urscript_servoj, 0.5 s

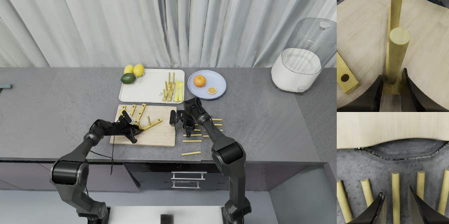R joints 25 114 -100 1 74 -59, 380 -113 28, 9 2 -100, 99 -10 9, 24. L joints -5 94 -57 -62 44 95, 363 131 37, 37 -60 -71, -85 -52 0, 17. Camera -137 -38 942, 56 2 -83, 0 -100 -3
servoj([0.4314, 1.9979, -1.7368, 0.0141, 1.2880, -1.0231]) # right
rq_move(193) # right
servoj([-0.0833, 1.6369, -0.9886, -1.0883, 0.7669, 1.6535]) # left
rq_move(210) # left

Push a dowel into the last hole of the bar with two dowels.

servoj([0.4321, 2.0611, -1.7619, 0.0098, 1.3071, -1.0302]) # right
rq_move(194) # right
servoj([-0.0836, 1.6382, -0.9879, -1.0766, 0.7670, 1.6625]) # left
rq_move(255) # left
